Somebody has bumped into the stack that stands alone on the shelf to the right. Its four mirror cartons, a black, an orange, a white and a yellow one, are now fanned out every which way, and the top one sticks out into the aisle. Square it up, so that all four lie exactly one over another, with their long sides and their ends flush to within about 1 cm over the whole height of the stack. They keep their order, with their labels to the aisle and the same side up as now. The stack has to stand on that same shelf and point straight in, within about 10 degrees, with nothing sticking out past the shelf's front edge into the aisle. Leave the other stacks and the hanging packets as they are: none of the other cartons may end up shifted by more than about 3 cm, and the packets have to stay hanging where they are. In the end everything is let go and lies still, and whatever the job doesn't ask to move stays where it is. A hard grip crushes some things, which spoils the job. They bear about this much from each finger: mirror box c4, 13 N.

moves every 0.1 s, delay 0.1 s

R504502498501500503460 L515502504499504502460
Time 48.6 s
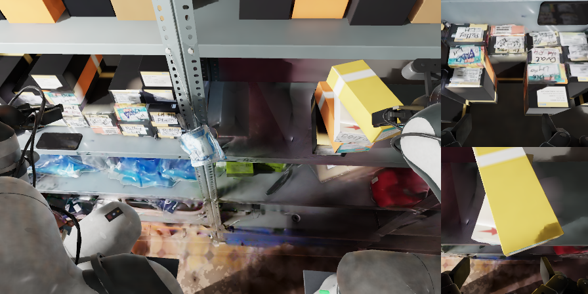C556 R599633356502588548600501495089e578584206 L379630373506554584400500507089e464576241

R507505497501500506460 L529505507498509504460
R510507496501500508460 L537506509497510504460
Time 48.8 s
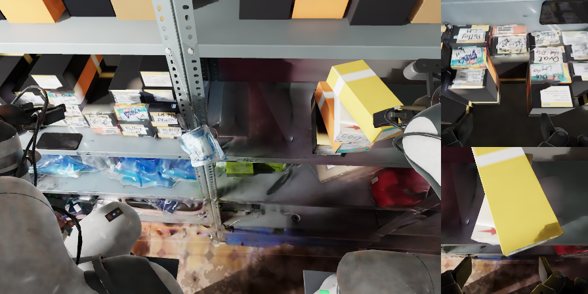C556 R600634355498588548600505495076e579584206 L385631375510555583401498513076e465577240

R509506497502500507460 L535505504497510505460
R510506497502500507460 L536505502496511505460
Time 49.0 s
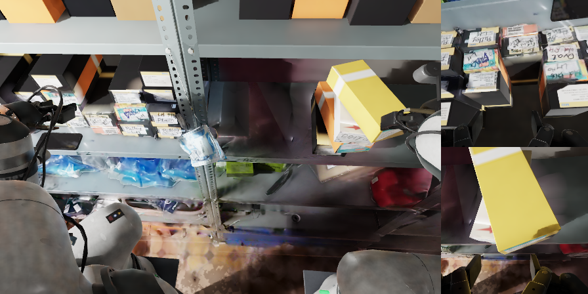C556 R602635355494587549599510494056e580585205 L392632376514557581402495521056e465579238

R510507496502500507460 L536504500496511505460
R511507497502500507460 L535504498496511505460e509513492
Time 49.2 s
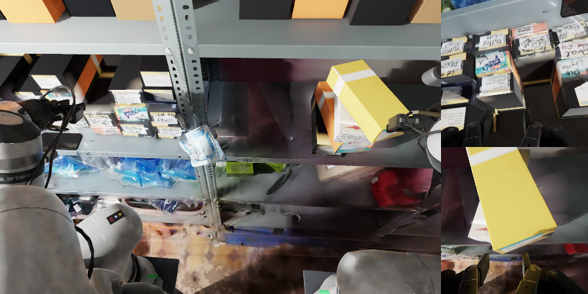C556 R604637354490586550599515494037e581585205 L399633376519560578405492529035e466581235

R511506498502500507463 L535504497496512505466e510514492
R511507498502500507473 L535504493495512505476
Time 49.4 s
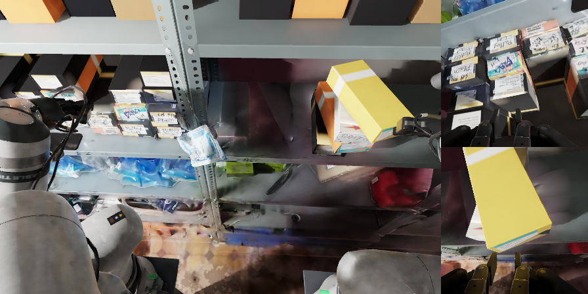C556 R607638353486585551598520494017e582586204 L407633376523563574408489538014e467583234

R511508498501500507483 L534504492495512506487
R512508499501500507493 L535502491496512506500
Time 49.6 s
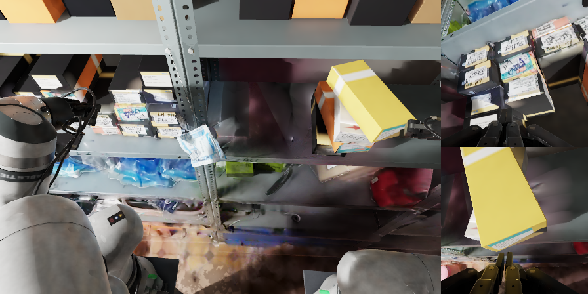C556 R608639353482584552597524494004e582586204 L412634374526565571411487544002e468585232

R512507500502500507500 L536502491497512505500
R513506501502500507500 L534503489497512505500
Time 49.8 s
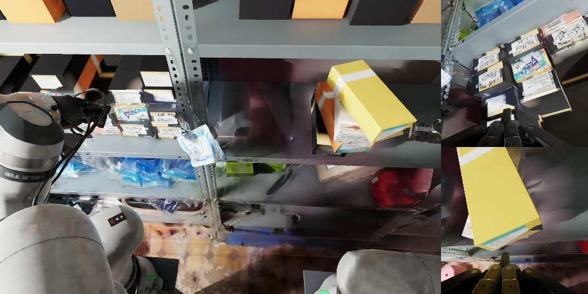C556 R611641352478582553596529494000e584586205 L420635373530568567416485553000e468589229

R512507501502500507500 L534502489497512506500e503517487
R512507502501500507500 L533502488497511505500e504517489
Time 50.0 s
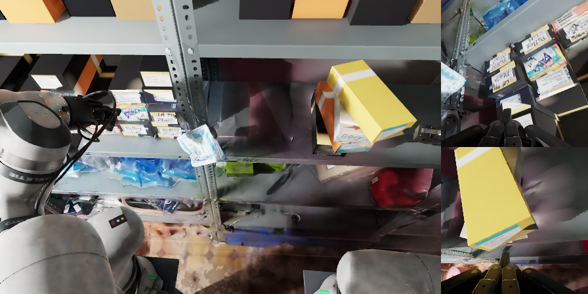C556 R614643352474580554593535494000e586585205 L429635370534571561424482562000e468592225

R511506503501500507500 L533502488497511505500
R511505503501500507500 L533502488498512505500
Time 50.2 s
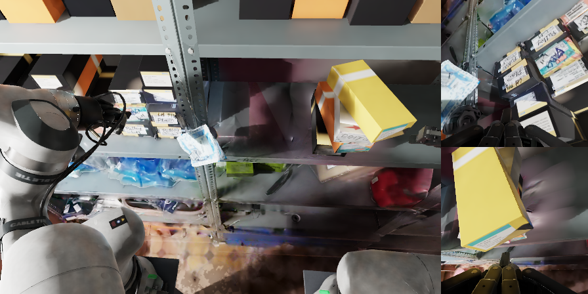C556 R616644352470578555592540494000e588584206 L435636367536574557430481568000e468596223

R511505503502500507500 L535501488499512505500
R512506504502500507500 L534502488500511504500
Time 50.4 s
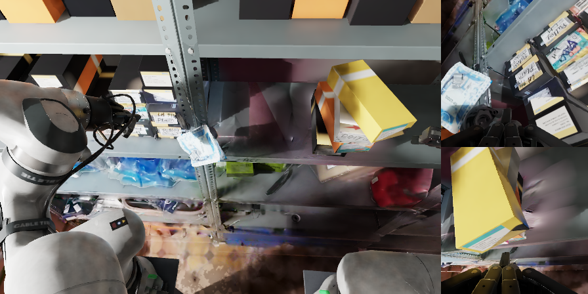C556 R618645353466576556589544494000e590583207 L443636365538576553437479575000e467598220

R511506505502500507500 L533503488500511504500
R511505506501500507500 L534503488500511504500e495515488
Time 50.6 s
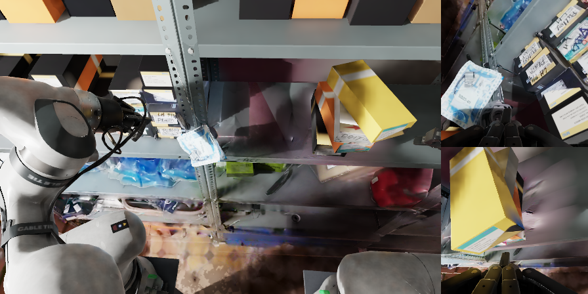C556 R620646353462573557587549494000e593582209 L450636362540577550444477580000e464601217

R511504506501500507500 L535501489502512504500e494515488
R511505506501500507500 L534501490503511504500
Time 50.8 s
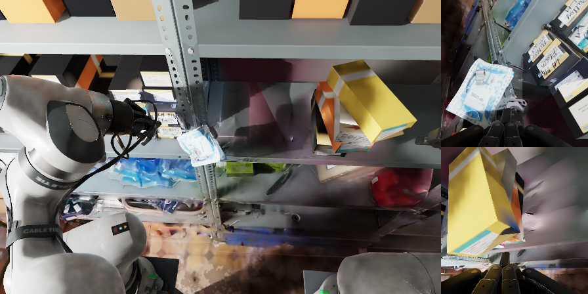C556 R623647354459571557585553494000e596582210 L457637360542578547452475584000e463604214

R510505506502500508500 L534502490503511503500
R509504507502500508500 L536503491503511503500
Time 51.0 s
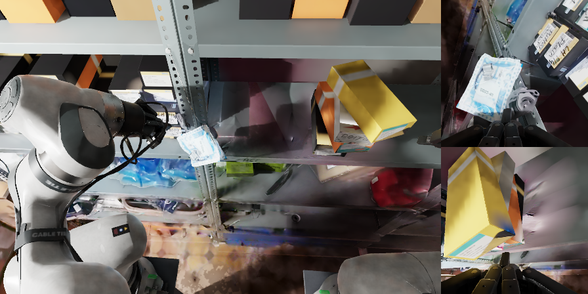C556 R624648356456568558581558495000e600581212 L464637357544578545460472587000e460607212

R509504507501500507500 L536503492504511502500
R508504507501499507500 L535502493505511502500
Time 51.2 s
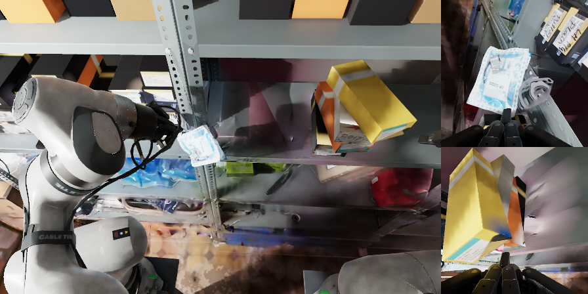C556 R626649357452565559578562495000e603581213 L471637355546577543468469590000e457608209

R508503509501499507500 L534503493505510502500
R508502509502500507500 L535503495506510502500
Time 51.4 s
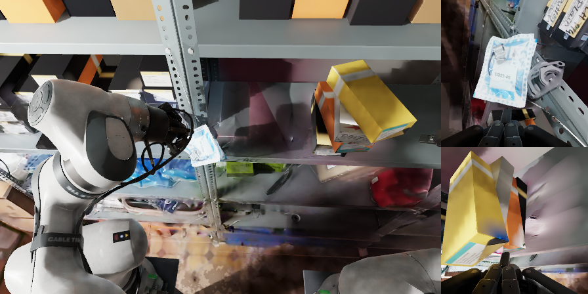C556 R628650358449562560575566496000e607581215 L478638354548577542476466591000e454610207

R507502510501500507500 L536503495507510501500e480500493
R506503510501500507500 L536503497507510501500e480496495
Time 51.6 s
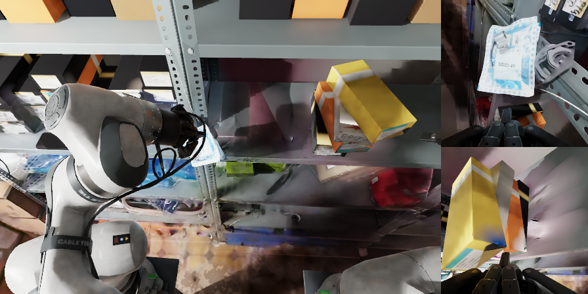C556 R629650360446559561571570496000e611581217 L486638353551575542483461590000e450610206

R506502511501500507500 L536504498508510500500
R506501511501500507500 L537503500508510500500
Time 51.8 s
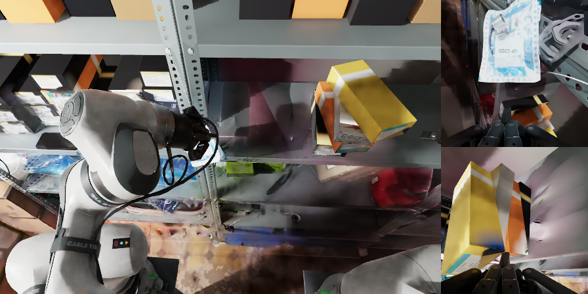C556 R630651362443555561568573496000e614581219 L493639351554573542490456589000e447609205

R505501511501500507500 L536503502509509500500
R505501512501500507500 L537503503509509500500
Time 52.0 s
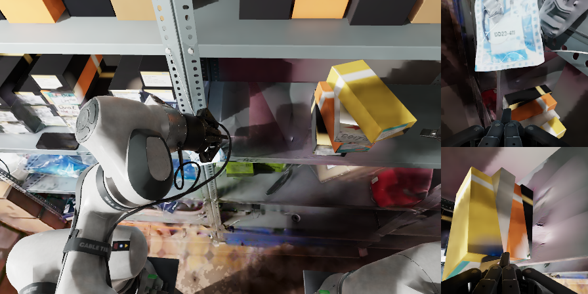C556 R631651364441552562564577497000e618582221 L501639351557571543497450587000e445608205

R503501513501500507500 L536504503509508500500
R503501513501499507500 L536504504510508499500
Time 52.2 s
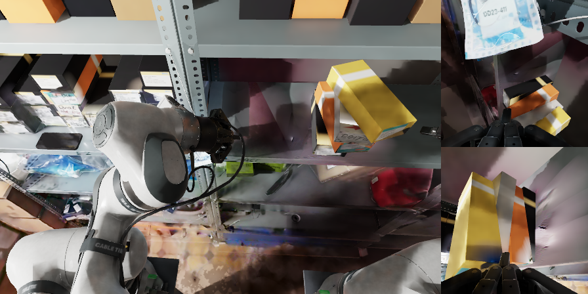C556 R632651367438548562560580497000e622583223 L508640352559568543502445583000e446607206

R503500513501499507500 L537503506510508499500
R502499514501500507500 L536505508510507499500
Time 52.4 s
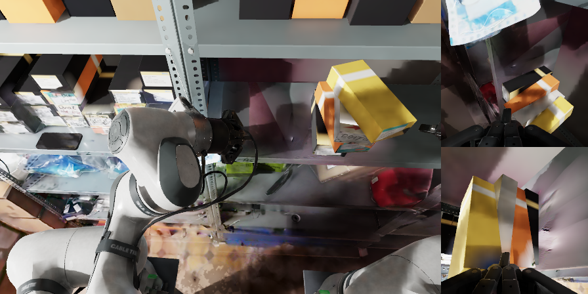C556 R632651369436545562556583498000e625584225 L516641352563564545507438579000e447606207

R501498514502500508500 L535504510510507499500
R500498514502500508500 L536504512511506498500e520492511
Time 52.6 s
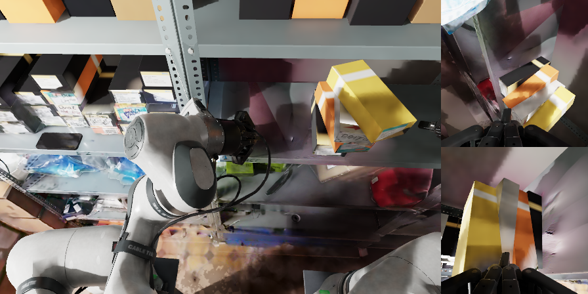C556 R632651372434541563552586498000e629585227 L523641353565560546511433573000e450604208

R501498514502500508500 L536504512511506498500e521494511
R499498515501500507500 L536504513511505499500
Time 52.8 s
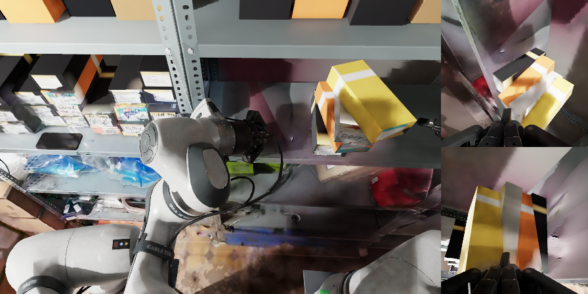C556 R632651375432536563547589500000e632587229 L530642355568556547513427567000e454604210

R498497515501500507500 L534504514511505499500
R498497515501500507500 L534504516511504499500
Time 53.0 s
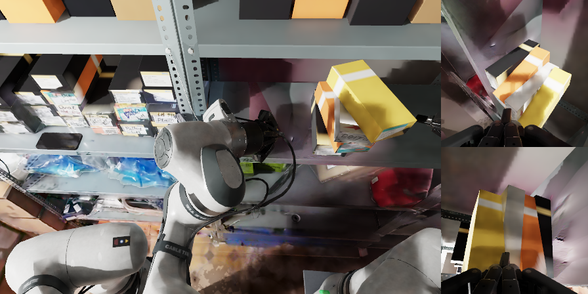C556 R632650378430533563542591500000e635589231 L537643358570552549515422561000e459604212

R498497515501501507500 L534504517511503499500
R498498515501501507500 L534503517511502499500
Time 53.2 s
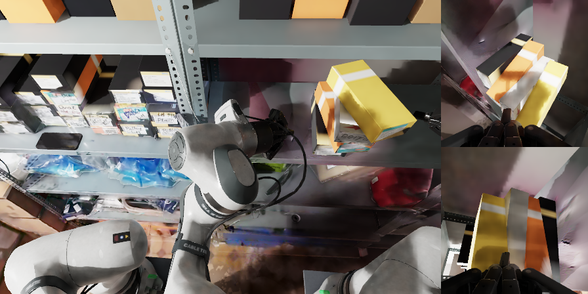C556 R631650381428529564538593500000e638591233 L544643361572548550516418554000e465607214

R497497515501500507500 L533504517511502499500
R496497515501500508500 L532504518511501500500
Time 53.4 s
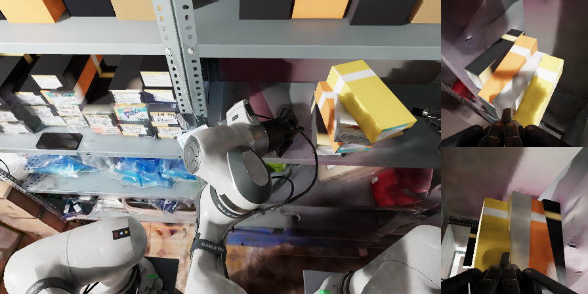C556 R630650383427525564533594501000e640593234 L551644364573543553517414547000e471611216

R496497515501500508500 L532504519510499500500
R495497514501500507500 L532503519510499500500
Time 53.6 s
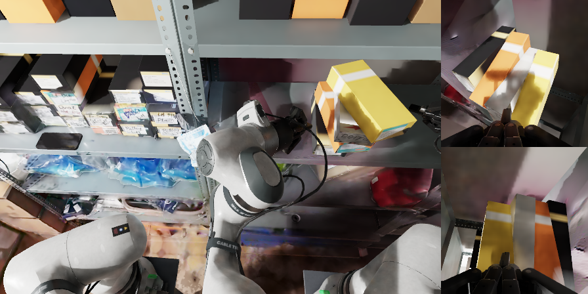C556 R629649386426520564527596501000e643595236 L557645367573539556517410541000e477616219

R496497514501501507500 L532503520509498501500
R495497514501501507500 L530503522509496501500
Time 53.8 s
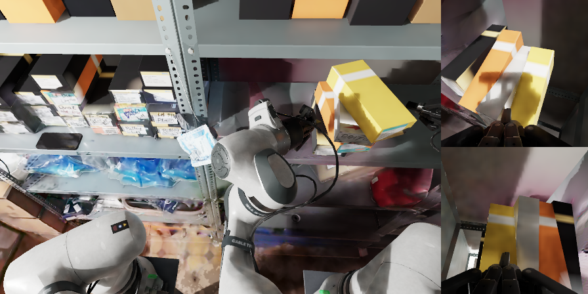C556 R628648389425516564523597502000e645598238 L564646371572536559517408535000e482622222

R495498513501501507500 L529503521508496501500
R497498509501500505500 L519503513505497500500e513503514
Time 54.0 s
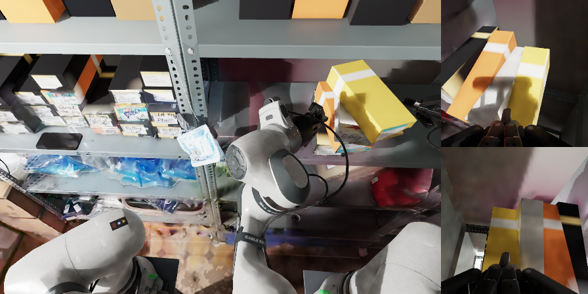C556 R627648391425512565518598502000e647600239 L570646375570533563517406530000e486626225

R498499507501500503500 L514502511503497500500e509494512
R498499505501500503500 L513499509503496501500
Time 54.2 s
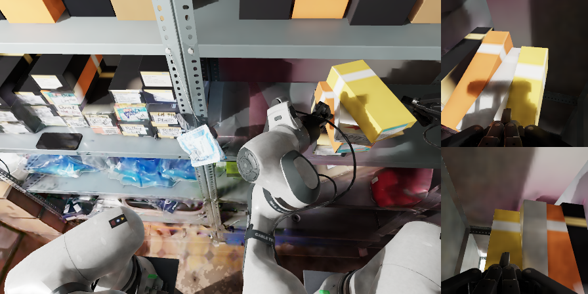C556 R626648393424510565516599503000e648601240 L572647377569532565517406528000e488626227

R497498505501500504500 L515500510504496501500
R498499506501501503500 L511504511503496501500
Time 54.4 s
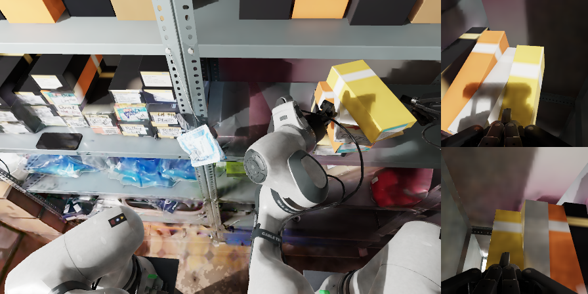C556 R625648393424508565513599504000e649602241 L575646378567530568517405526000e489626229

R499499505500501502500 L509502508502497501500e507499510
R499499504 L507501505e504492508
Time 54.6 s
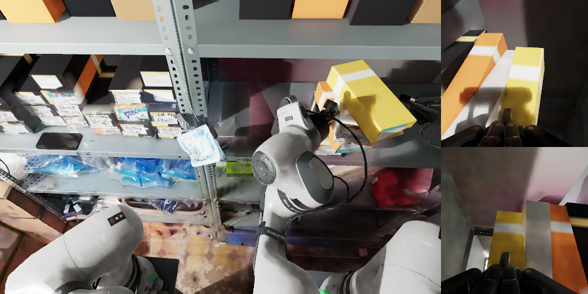C556 R625647394424507565512599504000e650603241 L577647380565530570517405525000e491627231

R499499503500500502500 L507500504501498501500
R499499503 L505501506502498501500
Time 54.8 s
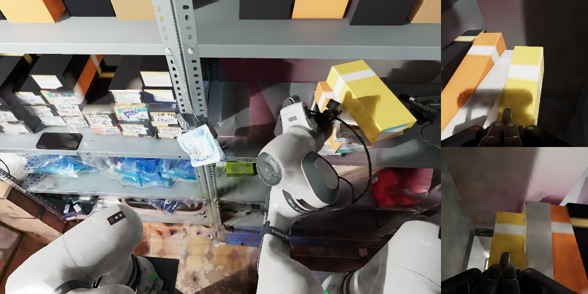C556 R625647395424506565511599503000e650604241 L578646381565529570517404524000e492626232

R499500503501500502500 L506503506502498501500
R499500503 L507502505e505499507
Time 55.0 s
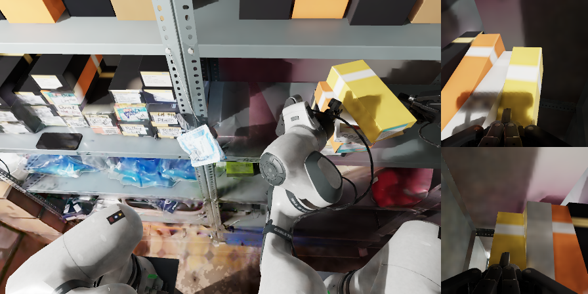C556 R624647395424505565510599504000e650604242 L579647382563529572517404523000e493626233

R500500503 L504500504e503495506
R501499502 L502499502
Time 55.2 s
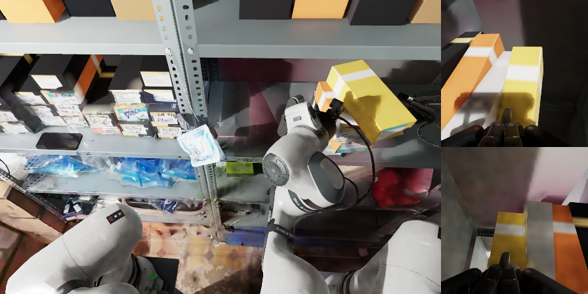C556 R624647396424504565509600504000e651605242 L581647383563529572517404523000e493626234

hold
hold
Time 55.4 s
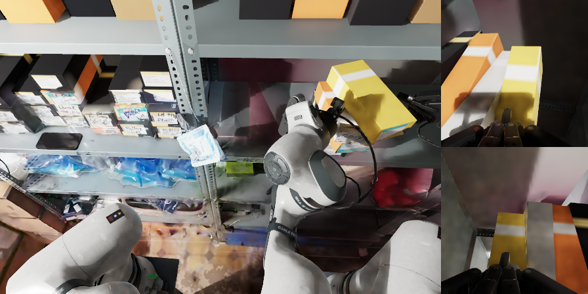C556 R624647396424504565509600504000e651605242 L581647383563529572517404523000e493626235

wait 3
R488499505501497502500 L508499510501499499500
R477498510502494503500 L515497521501499498500
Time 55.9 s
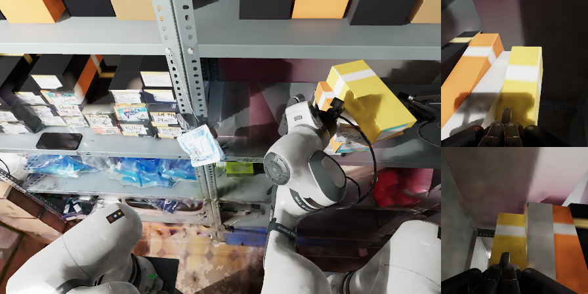C556 R623647396423503564508600505000e652606243 L581647383563528572517404523000e494626236

R475499511502494503500 L519498524
R484500508502497501500 L516499520500500499500
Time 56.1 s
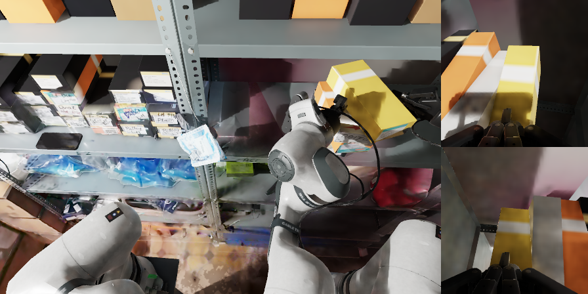C556 R617646399420501560506600507000e653607246 L585647389563527573515404522000e497627240

R491499499 L512498505
R491499495 L509499498
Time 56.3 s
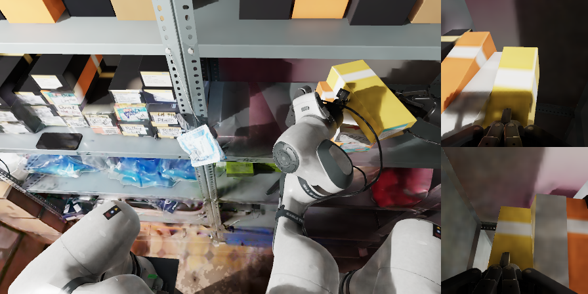C556 R615646400420500560506600508000e654608247 L587646391563527573515404522000e498628243

R491499495 L507499497
R490498496 L508498498
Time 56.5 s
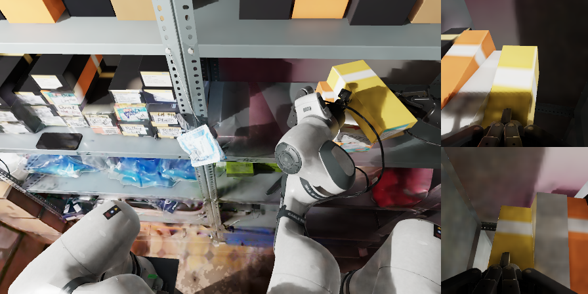C556 R615646399420500561506600508000e654608246 L587646390563526573515404522000e499628243

R491497497 L506496500e501490505
R491496497 L506496502e501489506
